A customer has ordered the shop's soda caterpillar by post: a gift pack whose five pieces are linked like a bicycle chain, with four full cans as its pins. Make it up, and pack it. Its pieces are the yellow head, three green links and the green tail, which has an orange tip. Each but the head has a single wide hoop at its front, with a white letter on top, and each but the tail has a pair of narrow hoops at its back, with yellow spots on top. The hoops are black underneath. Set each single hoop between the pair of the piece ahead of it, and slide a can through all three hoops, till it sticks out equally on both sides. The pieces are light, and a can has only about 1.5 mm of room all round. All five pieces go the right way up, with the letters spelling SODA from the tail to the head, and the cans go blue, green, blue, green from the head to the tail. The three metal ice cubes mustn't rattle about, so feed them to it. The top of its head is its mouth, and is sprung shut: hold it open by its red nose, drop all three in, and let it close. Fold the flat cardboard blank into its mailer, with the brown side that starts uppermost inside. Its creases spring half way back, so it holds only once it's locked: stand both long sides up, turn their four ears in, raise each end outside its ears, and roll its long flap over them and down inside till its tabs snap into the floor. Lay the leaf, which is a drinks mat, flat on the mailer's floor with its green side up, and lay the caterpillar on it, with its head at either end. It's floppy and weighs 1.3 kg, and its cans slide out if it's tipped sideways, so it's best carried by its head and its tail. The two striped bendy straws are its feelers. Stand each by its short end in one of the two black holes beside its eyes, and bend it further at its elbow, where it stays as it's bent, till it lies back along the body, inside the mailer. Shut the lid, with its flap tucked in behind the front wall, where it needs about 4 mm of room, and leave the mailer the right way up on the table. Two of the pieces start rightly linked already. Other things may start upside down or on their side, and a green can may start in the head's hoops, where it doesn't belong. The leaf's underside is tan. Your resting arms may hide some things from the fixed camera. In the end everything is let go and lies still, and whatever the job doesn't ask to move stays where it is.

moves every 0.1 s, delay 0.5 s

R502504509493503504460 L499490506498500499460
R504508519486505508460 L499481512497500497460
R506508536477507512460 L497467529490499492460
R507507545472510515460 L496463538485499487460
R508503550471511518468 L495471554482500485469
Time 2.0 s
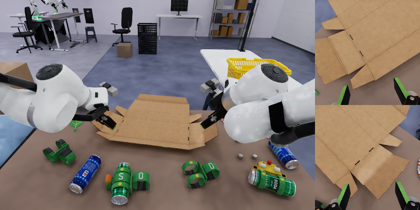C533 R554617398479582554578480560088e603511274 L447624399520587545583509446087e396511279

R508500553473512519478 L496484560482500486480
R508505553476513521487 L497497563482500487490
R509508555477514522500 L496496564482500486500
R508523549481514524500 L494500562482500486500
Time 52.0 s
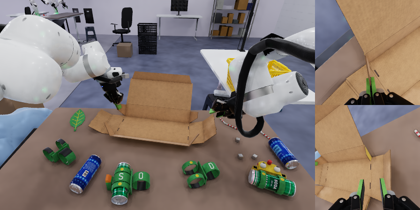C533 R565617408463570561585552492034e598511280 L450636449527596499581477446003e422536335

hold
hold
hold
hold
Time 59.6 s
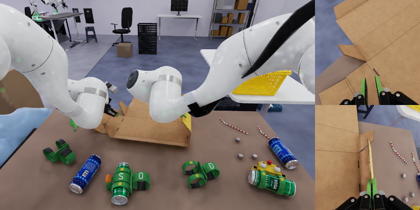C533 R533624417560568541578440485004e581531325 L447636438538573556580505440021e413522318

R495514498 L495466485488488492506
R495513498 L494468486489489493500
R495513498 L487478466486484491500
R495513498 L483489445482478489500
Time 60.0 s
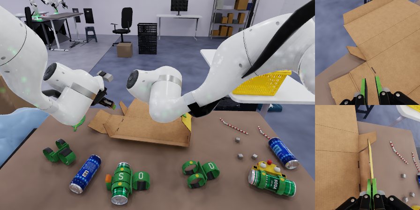C533 R533624417560568541579440485004e581531325 L445623434538575554584496446022e408516307

R495514498 L484515440480476489500
R495514498 L486535452481475489500
R495513498 L492552476486482493500
R495513498 L496545489492488496500
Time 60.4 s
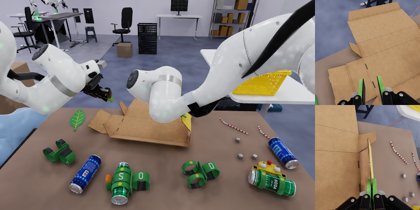C533 R533624417560568541579440485004e581531325 L444609427538579548591475468030e400512292

R495513498 L499520498497495498500
R495513498 L497505501
R495514498 L498495502
R495513498 L498498500
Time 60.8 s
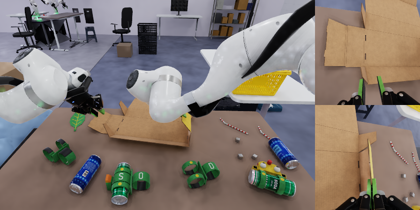C533 R533624417560569541579440485004e581531325 L439619407537584538591458504030e396511281

R495513498 L497500500
R495513498 L498500501
R495513498 L498500501
R495513498 L498500501
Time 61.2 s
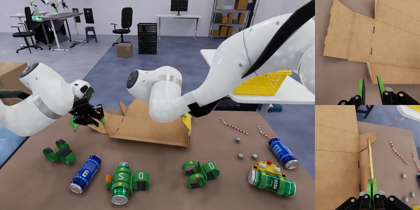C533 R533624417560569541579440485004e581531325 L439627405537585537589456512030e398511287

R495513498 L498499501
R495513498 L498499501
R495513498 L498499501
R495513498 L498500500
R495513498
R495513498
R495513498
R495513498
R498505499498500502523 L505509506499501503500
R500497499498500502523 L511518512498502505500
R501485499498500501521 L514524515498501504500
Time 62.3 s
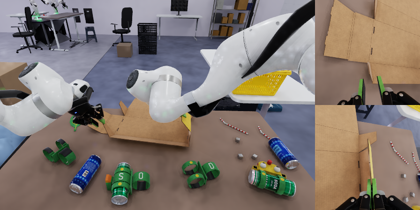C533 R533624417560569541579440485004e581531325 L438627405537585537589456512030e398511287

R501473498499499501511 L511523513
R521475487497499505500 L504511505500500500470
R543481479496499509500 L502503502501500499470
R561489474495498512540 L501497503496500500474
R557494473495497512540 L501498504492501502484
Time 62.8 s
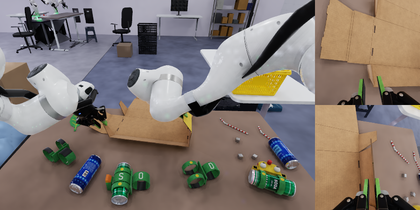C533 R534621418560569540579441485025e583528322 L442633409533588534591461511030e401512292

R553499472495498512540 L501497509486501504495
R554499474496498512533 L501499511483501504500
R555500475496498512524 L502500512482501505500
R554502474496498512515 L502500512483501504500
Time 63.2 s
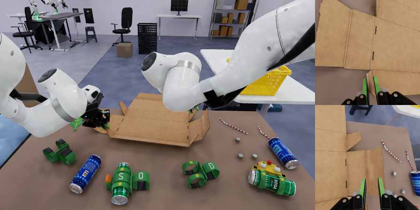C533 R546612413554575538583447487028e588520310 L443636410533588534591461512010e404513299

R554503475495498512505 L502500511483501504497
R554502476496498512500 L502501511483502504497
R553503476496498512500 L502502511482502504497
R553505476496497512500 L502502510482502504497
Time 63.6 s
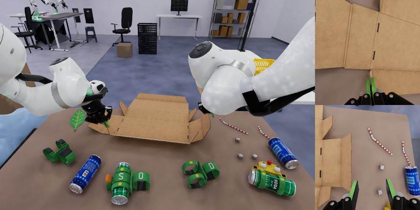C533 R571610402541584534591459491062e593512281 L443636413529594516593468517003e404514303

R552512477496497512500 L502503510482502504497
R551517479497498512500 L502504510483502504497
R547527481497498512500 L502505510482502503497
R546532482497498512500 L502506510482502503497
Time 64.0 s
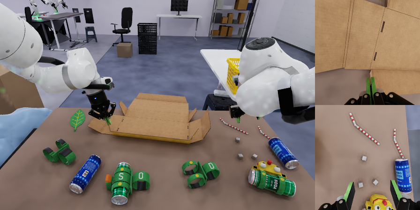C533 R598611391526592528597475494072e596512262 L444636417523597489595480522003e408521318

R539531487498498509500 L503507509482502503497
R532526491499499506500 L503507509483502503497
R514513497 L503507507485502503497
R503503501 L502506507488501502497
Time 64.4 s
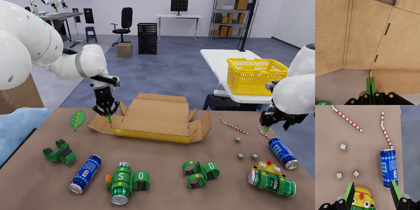C533 R618617382512597523599489496072e601513257 L445637420518593468597489523003e412530331

R497498504 L501504504494500501497
R498499502 L501503502
R499499502 L501502501
R499499502 L501502501
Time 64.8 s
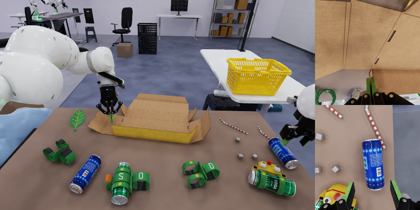C533 R634629375501598520600500497072e605512260 L446638423513583446597499522003e415547347

R499499502 L501502501
R499499502 L501502501
R499499501 L501502501
R499500501 L501502501
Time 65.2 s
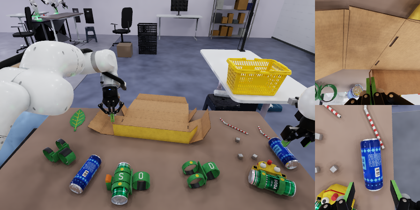C533 R634629375501598520600500498072e606512261 L446639425512578439598502522003e415559354

L501502501
L501502501
R501517505 L501502501
R502533508 L501502501
R502543509 L501502501
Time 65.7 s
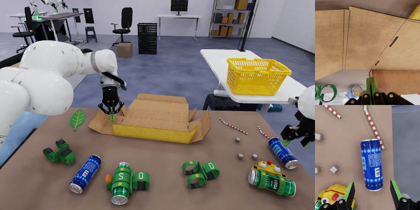C533 R634629375500598521600500498072e606512262 L446639425512579439598502522003e415559354

R501539507 L501502501
R500524504 L501502501
R501517503 L501502501
R500508503 L501502501
R500506502 L501502501
R500503501 L501502501
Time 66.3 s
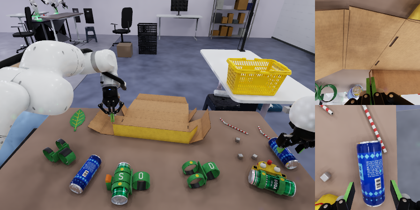C533 R634643378500598520600500498072e608511274 L446639425512579439598502522003e415559354

L501502501
R500500501500499500460 L501502501
R500500501500499500460 L501502501
R500500501500500500460 L501502501
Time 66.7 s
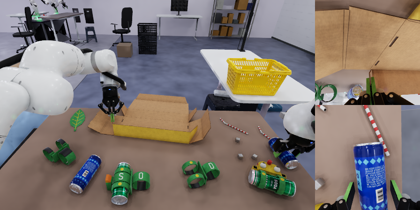C533 R634648378500598520600500498072e609511280 L446639425512579439598502522003e415559354

R500500501500500500460 L501502501
R500500501500500500460 L501502501
R500500501500500500460 L501502501
R500500501500500500460 L501502500
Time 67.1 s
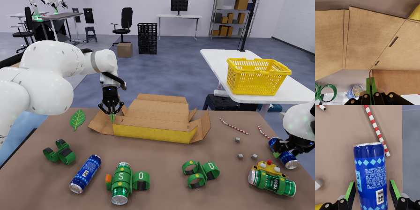C533 R634648378500598520600500498059e609511280 L446639425512579439598502522003e415559354

L501502500
L501502500
L501502500
L501502500
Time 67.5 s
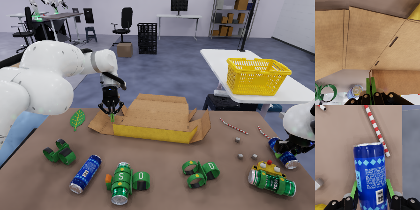C533 R634648378500598520600500498054e609511280 L446639425512579439598502522003e415559354

L501502500
R500487500 L501502500
R500473500 L501502500
R488451499 L501502500
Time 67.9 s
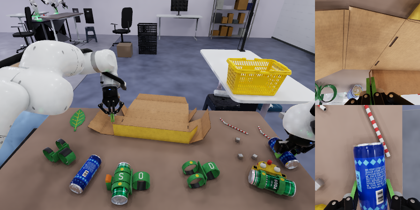C533 R634648379500598520600500498054e609511278 L446639425512579439598502522003e415559353

R476440498498500501490
R461440498494501503490
R458444499492501504490
R449456501492501504490
R443464500493502504490
R436478499493502504490
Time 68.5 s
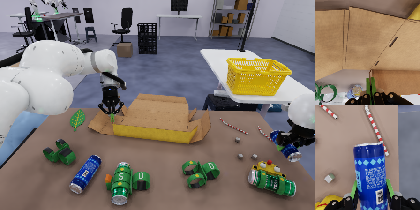C533 R629632379499598520600501498054e607511269 L446639425512579439598502522003e415559353

R435485500494502503490
R434495501495502502490
R433498502496502502490
R433499501497502501490
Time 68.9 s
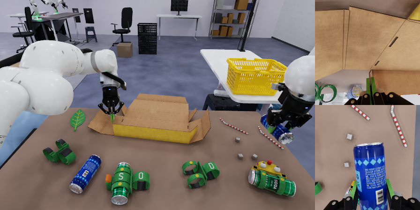C533 R612614379494599510600506496054e605512260 L446639425512579439598502522003e415559353

R433499502
R432499502500502499490
R433500503
R434500503502503498490
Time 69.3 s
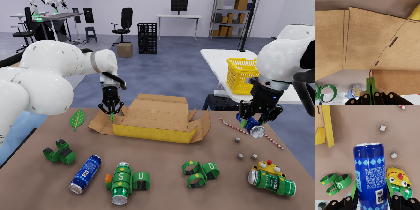C533 R580609379489599502599511493054e603512264 L446639425512579439598502522003e415559353

R433499503503503498490
R433504503505502496490
R435509503505502496490
R439522504506503495490
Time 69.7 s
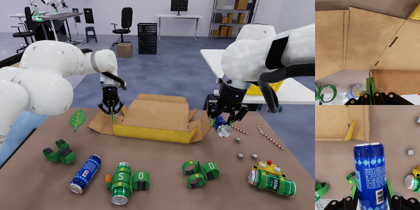C533 R555609379490599501599510491054e600511270 L446639425512579439598502522003e415559353

R442530505507503495490
R451543505509503495490
R457550505509503495490
R467550506507502496490
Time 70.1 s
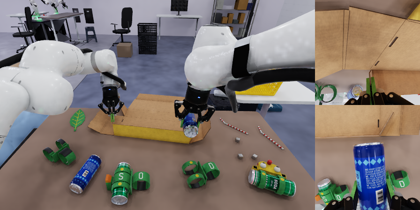C533 R527610379493600505599508488054e595511280 L446639425512579439598502522003e415559353

R471544508505501498490
R485529512
R494521512
R500513511
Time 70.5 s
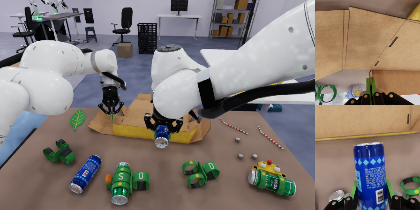C533 R504625380500599515599502485054e587515297 L446639425512579440598502522003e415559353

R500511510
R500509507
R500507506
R500502504
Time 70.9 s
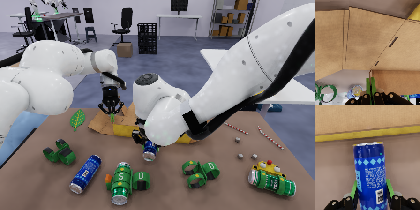C533 R494643383503598520599500483054e579523311 L446639425512579440598502522003e415559353

R500500502
hold
hold
hold
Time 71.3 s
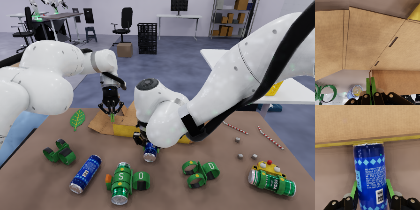C533 R495647385503598520599500483054e578525314 L446639425512579440598502522003e415559353

hold
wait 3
R500500500500500500514 L500501500500501500518
R500500500500500500512 L500501500500501500518
R500500500500500500512 L500501500499500500517
